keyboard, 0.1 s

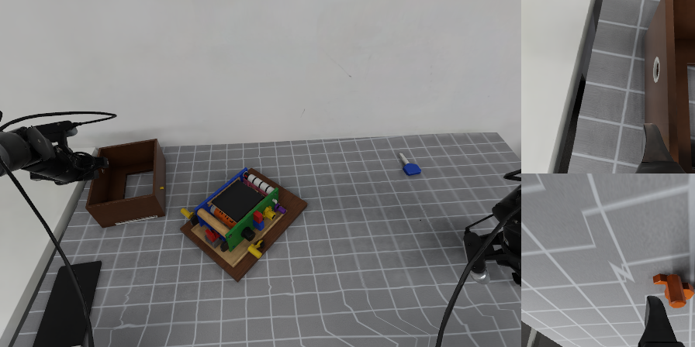R 487 558 213, 49 86 -15, 27 2 96, 31. L -416 492 439, -10 87 49, 98 -1 21, 25. Camera 597, -2 75 66, 100 3 0

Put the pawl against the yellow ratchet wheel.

R> d2 f2 s1 x1 L> x1
